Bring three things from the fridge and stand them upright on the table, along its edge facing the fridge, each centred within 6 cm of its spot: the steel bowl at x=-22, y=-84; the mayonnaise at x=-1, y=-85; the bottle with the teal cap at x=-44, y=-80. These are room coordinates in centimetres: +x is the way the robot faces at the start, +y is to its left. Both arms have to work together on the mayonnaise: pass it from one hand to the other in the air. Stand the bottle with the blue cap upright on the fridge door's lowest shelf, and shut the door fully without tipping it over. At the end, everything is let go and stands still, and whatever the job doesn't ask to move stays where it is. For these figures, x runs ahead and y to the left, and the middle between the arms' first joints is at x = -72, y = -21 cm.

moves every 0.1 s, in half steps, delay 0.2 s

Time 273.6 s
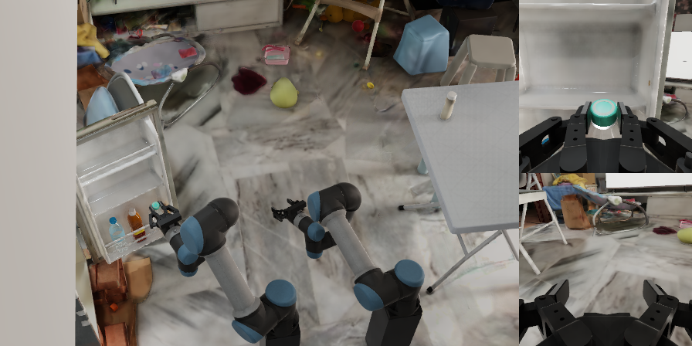C550 R528999723445529578582505557085 L398999651447504585585498553030

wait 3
L504496502
L514484512497504500490
L535466525494510500490
L560444542490518498490
L589422556486526500490
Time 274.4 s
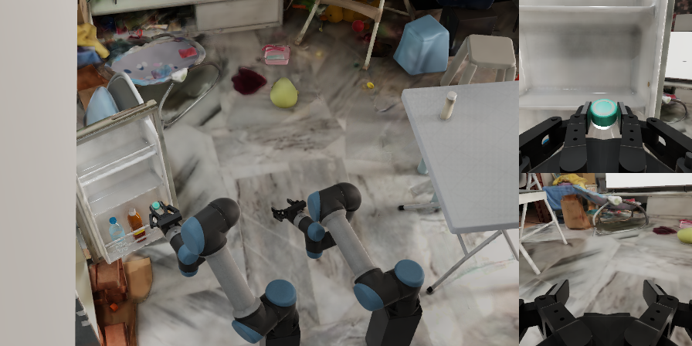C550 R528999723445529578582505557085 L399999652448504585585498552030

L619402563483534500490
L650388564480540500490
L680378557479546498490
L706376544476552498490
L727378526476556498490
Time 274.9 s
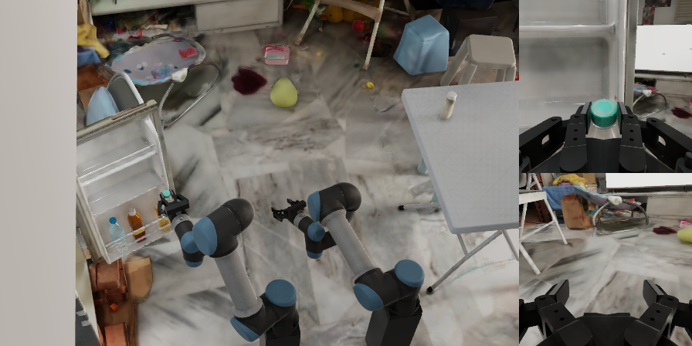C550 R528999723445529578582505557085 L418999661464513593593502536029

L743386505476558498490
L691416494482546498490
L697426477483546500490
L700436457483548500490
L715444441482552498490
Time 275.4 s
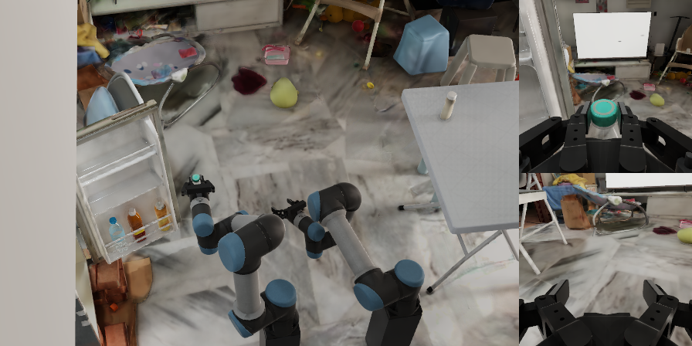C550 R528999723445529578582505557085 L449995662490524597599503510029

L722452423482554498490
L715464410482554498490
L699476404483550500490
L676486403486546500490
L649496410487540498490
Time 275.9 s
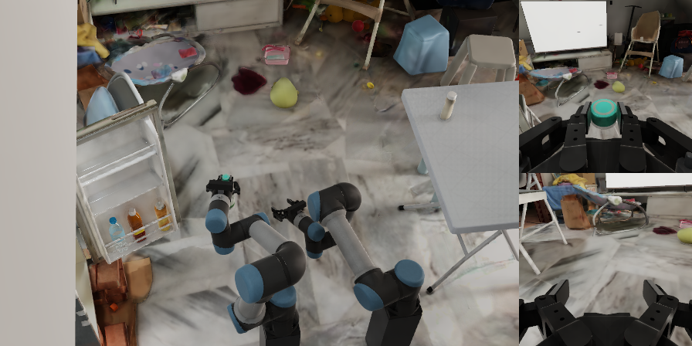C550 R528999723445529578582505557085 L478988652514532594599502485029

L618502423490532498490
L585504444493524498490
L553504463494516500490
L530504479497510500490
L516504490
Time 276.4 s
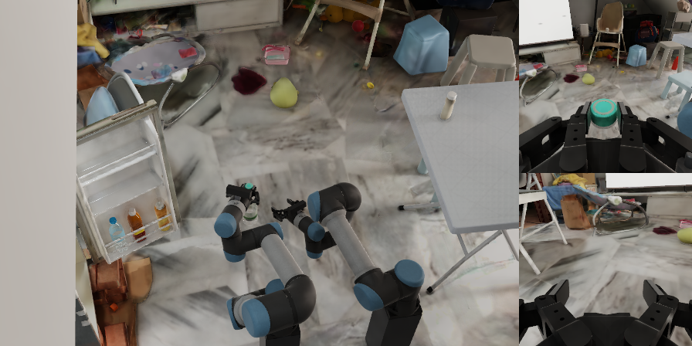C550 R528999723445529578582505557085 L497988641530536588595501468029

L509502497
L506502500
L504502502
hold
hold
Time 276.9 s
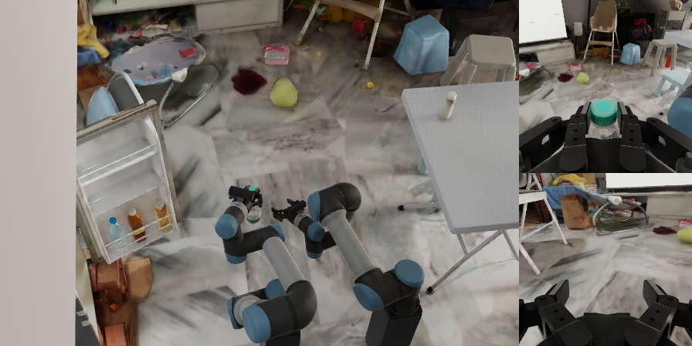C550 R528999723445529578582505557085 L499988639532537587594500466029

hold
L501498507
L509486524500504500490
L524470551499508501490
L546450586499516501490
L574428623499522501490
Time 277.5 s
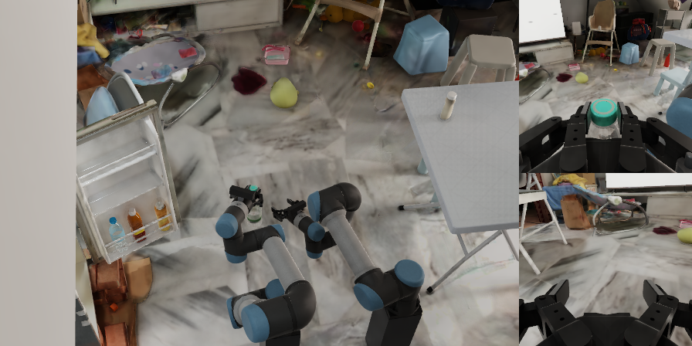C550 R528999723445529578582505557085 L501987642533537587593501464029

L607412658499528501490
L648398686499534501490
L626418651499528501490
L664412665499532501490
L711408674500536500490
